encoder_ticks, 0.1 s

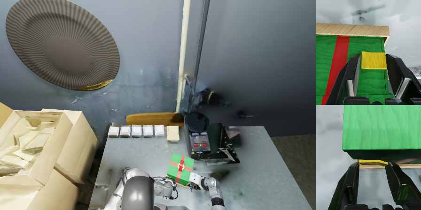R joints 8 -68 -5 8 25 -11 67, 190 -267 59, 28 59 -76, 92 -40 3, 35. L joints -103 -7 -107 2 35 21 -70, 212 -142 60, 53 -18 -83, 35 94 2, 35. Camera -50 -46 1071, 66 -4 -75, -4 -100 1
2143,1273,1996,2139,2332,1925,2813,35,872,1969,836,2072,2449,2285,1246,35

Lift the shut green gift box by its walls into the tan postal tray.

2144,1274,2004,2137,2324,1926,2809,0,875,1970,831,2067,2450,2282,1250,0
